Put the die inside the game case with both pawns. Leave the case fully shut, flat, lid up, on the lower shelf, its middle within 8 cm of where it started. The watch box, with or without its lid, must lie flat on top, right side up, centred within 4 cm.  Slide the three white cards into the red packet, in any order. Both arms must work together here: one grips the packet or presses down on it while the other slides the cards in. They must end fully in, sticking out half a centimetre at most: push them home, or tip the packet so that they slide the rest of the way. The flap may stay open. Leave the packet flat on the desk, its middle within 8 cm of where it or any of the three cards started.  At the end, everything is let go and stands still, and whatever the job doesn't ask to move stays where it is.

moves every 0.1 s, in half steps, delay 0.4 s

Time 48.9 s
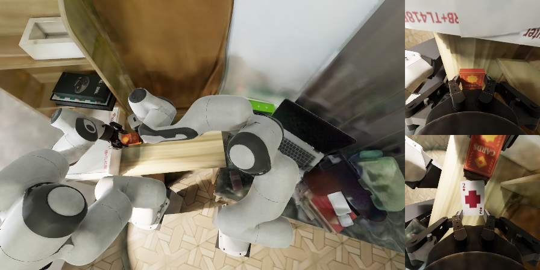C568 R443730345499600500456500590052e542625291 L406729335542591506485500599060e419608238

R489500498
R476500494
R466500494
R459500494
R464502505
R474504516
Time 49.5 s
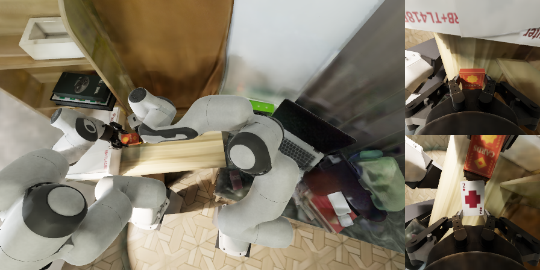C568 R443730345499600500455499590052e541625292 L406729335542591506485500599060e419608238

R486506525499504496490
R492506529499506496490
R493506520499514496490
R494506511499520496490
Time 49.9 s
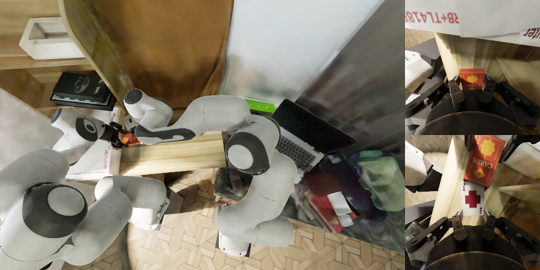C568 R438729344498600501455499589052e540626292 L406729335542591506485500599060e419608238

R490504502500528496490 L504502499
R487502494501532497490 L506504498
R480500488501534497490 L507504497
R472500483501534497490 L509502496
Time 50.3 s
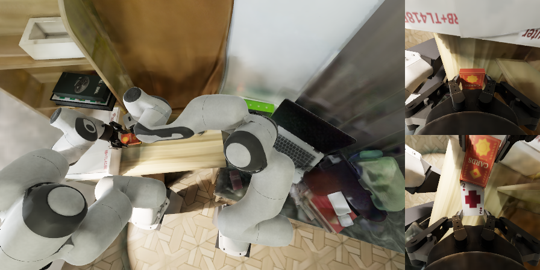C568 R437729345498600500459499591052e539627293 L405728335542591507484500599060e419608238

R464498478501530497490 L511502496
R456496474502526499490 L511502496
R444494472500522500490 L511502496
R435492471500518500490 L508500499
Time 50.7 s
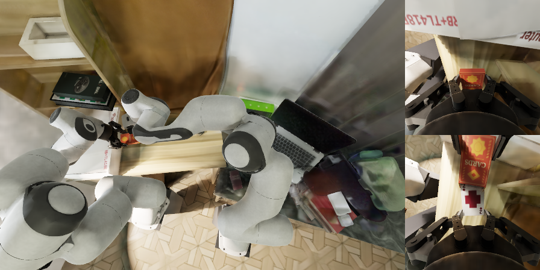C568 R436730343499600500470500595052e538627293 L405728335541591507484500599060e419607238

R450492483500512500490 L504498500
R467494491500508500490 L499498503
R482496498 L497496503
R490496502 L498496505
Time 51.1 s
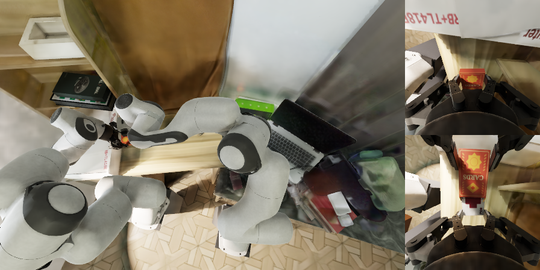C568 R430730338500600500482500598052e534627292 L406729334542591505485501599060e419607238

R492498501 L497496503
R492498501 L497498503
R493498498 L497498503
hold
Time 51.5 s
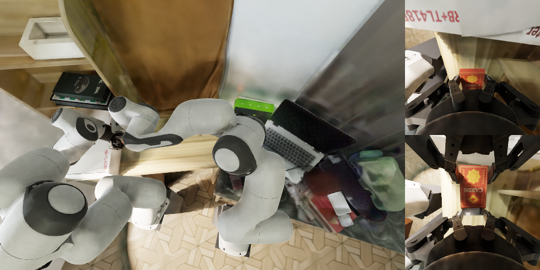C568 R426730337500600501484499599052e531627292 L406729334542590505486501599060e419607238

hold
R504500499
R506500498
R506500498
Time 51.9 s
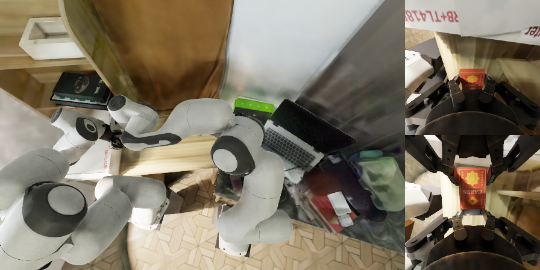C568 R425730337499600500486500599052e530627292 L406729335542590506485500599060e419607238

R506500498
R506500498
R506500498
R506500498
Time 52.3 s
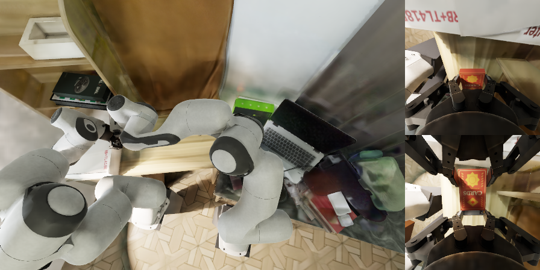C568 R425730337499600500486500599052e529627291 L406728335542590506485500599060e419608238

R506500498
R504500499
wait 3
R502500499500500500514
R502498499500500500513
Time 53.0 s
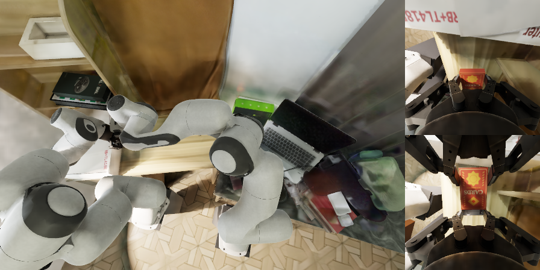C568 R425730337500600500486500599052e529627291 L406728335542590507485500599060e419608238

R502498499500500500518
R502496499500500500511
R530486506
R559478509
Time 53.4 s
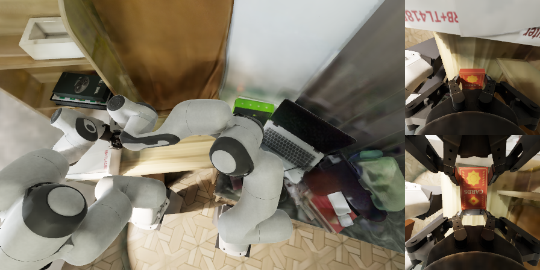C568 R425730337500600500486500599059e529627291 L406728335542590507485500599060e419608238

R600478515501508502465
R628480515501514502465
R652492512501526504469 L516478492508494476490
R666502507503534503478 L531454486517488450490
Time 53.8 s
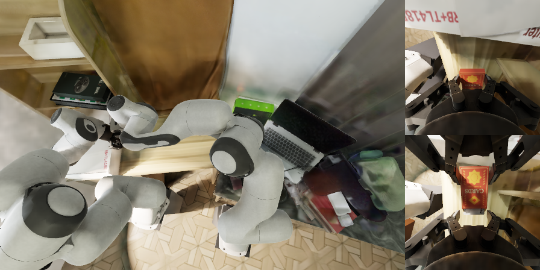C568 R428729337501600500485500599070e531625290 L406728335542590507485500599060e419608237

R672510503503540503488 L545430478529484429490
R673512500505542502500 L550412479535484418490
R672510501507542502500 L550402481540482414490
R670508503508542499500 L549396481540482414490
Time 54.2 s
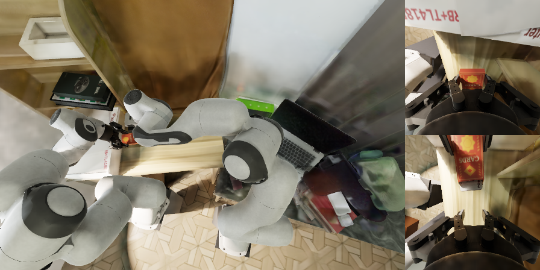C568 R448727341501600498497502600037e540618283 L407728334548587509481500598060e418609235

R669508506508542499500 L547396482540482414490
R669508506509542496500 L544398481540482414490
R668508508511542496500 L543400479541480416490
R670508512510540494500 L545402478541480416490
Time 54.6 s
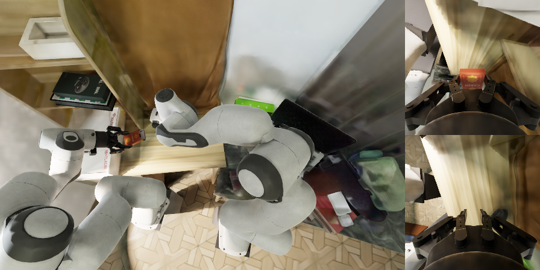C568 R471730342499600496517504599035e547610272 L414719331574562525470497595060e415615225

R670508514513540495500 L547404478541478416490
R669508517514540497500 L545404478540478414490e487548456
R667508517516540502500 L528428485530484439490e490530474
R665510518516540509500 L512452493521490466490
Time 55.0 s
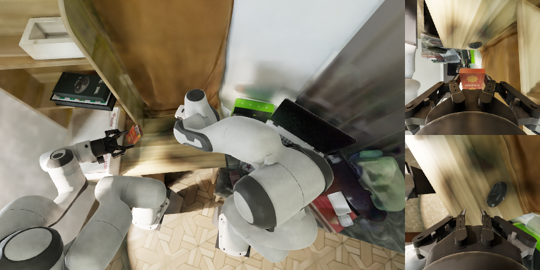C568 R500732343496600495542506591035e543604256 L422704327589515544456497590060e412624214

R661512518518540513500 L502476499512496487490
R658516516518540514500 L498488501507498497490
R649524514518540514500 L511498500493512526490
R639532511518540514500 L524504501483526556490e568442532
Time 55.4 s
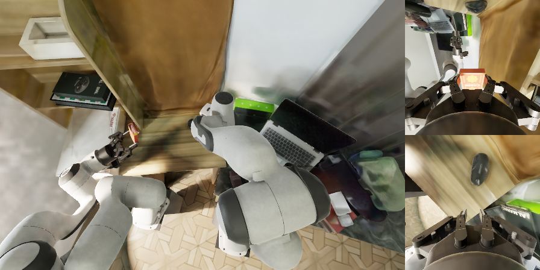C568 R524733344496600500559502580035e537603249 L428694325584479551448502586060e411629209

R613552504518530514500 L535512502471538580490e596436532
R590570500518520514500 L537524501459542595490
R543606488517508517500 L538532498455544601490
R505634479517500517500 L533530498456544603490
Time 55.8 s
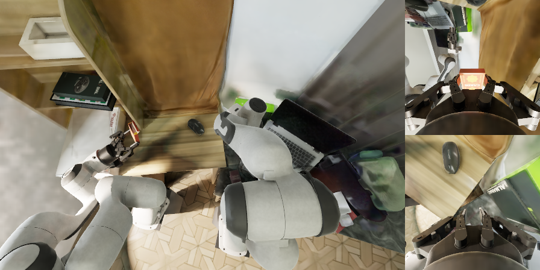C568 R554735346491599513578499562035e541602249 L431692325586482548451498587060e414628209

R478646487515496516500 L529526502459544601490
R465646498509496514500 L526524505461544600490
R458634520507496512500 L528532511461544599490
R457622538504496511500 L531540518461546599490e504440584
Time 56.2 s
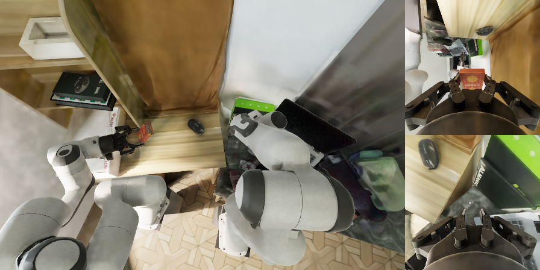C568 R567744343487596524584498554035e552604255 L439696325591533525474499597060e425621212

R460586547507498512500 L536556527474540576490e495438594
R467554549506498510500 L538574537486534553490
R476530543505498509500 L539606545498528529490
R481512539505498507500 L541634551504524516490
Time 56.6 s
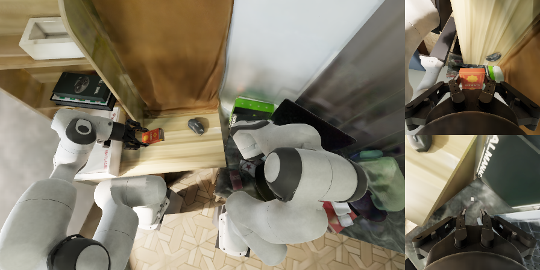C568 R566763338486595526584498555035e569611267 L444700325566575497493510599060e430617216

R484506536506498504500 L546658553509524507490
R482504532506498504500 L555672554510524503490
R482506526504496505500 L556680556511524500490
R483506517 L554686557510524503490
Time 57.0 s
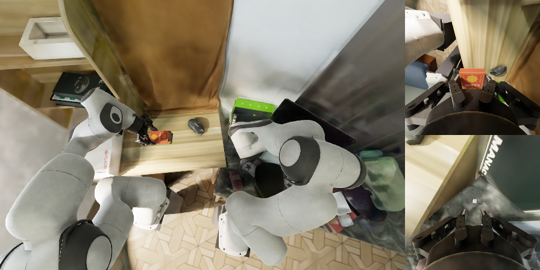C568 R564769340483595526584500554035e579618274 L449712331546588489502511599060e428610229

R491506510 L543678552508522503490
R495502504 L535670547505522507490
L521646539503518507490
R501496497 L515628535501516508490
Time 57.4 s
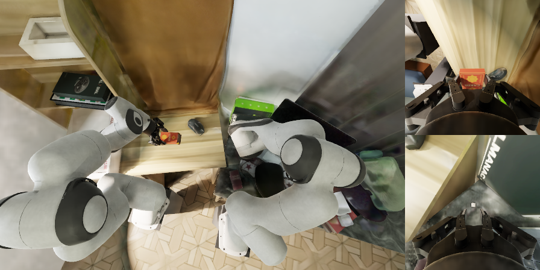C568 R562769344481594528583500556035e580620275 L458734339547588494509502600060e428603253

R503496497 L511600528500512506490
R503496497 L511578524500512504490
R503496497 L512552519501510504490
R502496495 L513532517501510502490
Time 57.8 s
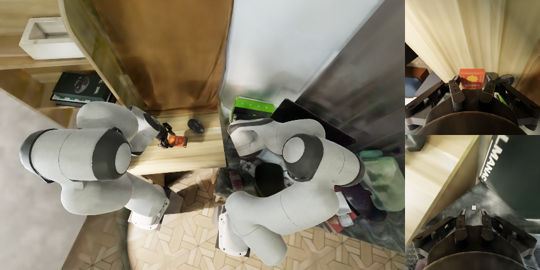C568 R561770345480594528583501556035e582621276 L463755342546589494514500599060e437603280

R500496496 L514520514503508501490
R500498496 L514514514503508501490
R500498496 L515512511502508499490
R500498496 L514512509502508499490
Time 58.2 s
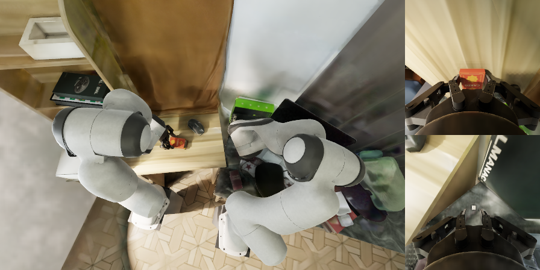C568 R562770345480594528583501556035e582621276 L462762343544589492515501599060e444606292

R500498496 L514512508500506500490
R500498496 L510510505
R500498496 L505508502
R500498496
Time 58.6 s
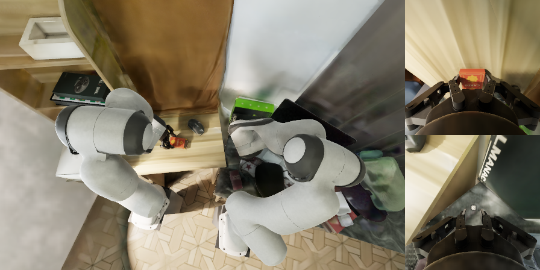C568 R562770345480594528583501556035e582621276 L463763344544590493516500599060e445606293

hold
hold
hold
hold
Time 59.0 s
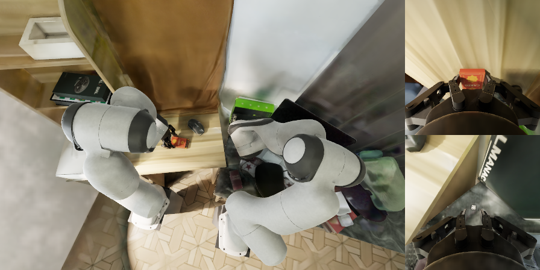C568 R562770345481594528583500556035e582621276 L464764345543590492518500598060e447607295

hold
hold
R493522509500502500500 L499498498500500500514
R490542519500504500500
